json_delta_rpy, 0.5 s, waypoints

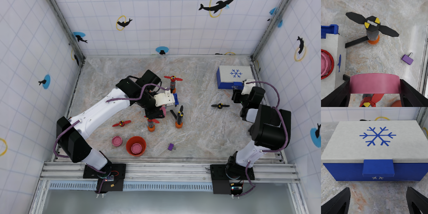R 421 -397 94, 90 -3 -43, -4 -100 0, 61. L 224 32 207, 8 -46 -88, -98 -20 2, 53. Camera -172 14 950, 49 2 -87, 1 -100 -2

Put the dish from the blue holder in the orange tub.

{"right": {"position": {"x": 0.4, "y": 1.0, "z": -0.5}, "rotation": {"roll": 0.1, "pitch": -0.1, "yaw": 0.1}, "grip": 0.67}, "left": {"position": {"x": -54.9, "y": 50.1, "z": -4.9}, "rotation": {"roll": 9.3, "pitch": 1.5, "yaw": 2.0}, "grip": 0.13}}
